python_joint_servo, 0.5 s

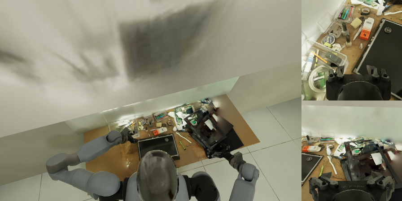R joints -108 63 84 114 16 -27 -65, 310 -454 197, 76 32 -57, 39 -92 0, 102. L joints 13 -21 52 -116 -68 41 -2, 429 147 113, 36 -41 -84, -77 -64 -2, 62. Camera -92 13 1389, 57 0 -82, -3 -100 -2
right.servo_j([-1.883, 1.107, 1.471, 1.981, 0.274, -0.468, -1.127])
right.gripper.move(0.102)
left.servo_j([0.232, -0.367, 0.914, -2.021, -1.185, 0.723, -0.039])
left.gripper.move(0.062)

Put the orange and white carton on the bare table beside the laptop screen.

left.servo_j([-0.127, -0.621, 1.287, -1.883, -1.339, 0.721, -0.108])
